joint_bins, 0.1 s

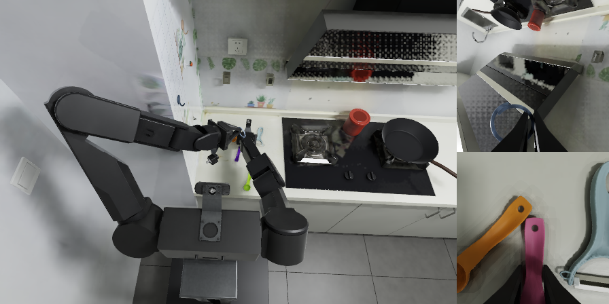R joints -47 0 38 -32 -35 -24 45, 631 -121 13, 46 -4 -89, -8 -100 0, 20. L joints -33 -162 53 129 -14 -10 -20, 336 -61 530, 50 -77 -40, 70 63 -34, 6. Camera -185 -45 1271, 51 1 -86, 5 -100 1

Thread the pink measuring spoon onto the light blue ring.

128 129 129 123 129 126 131 38 128 128 128 128 128 128 128 0
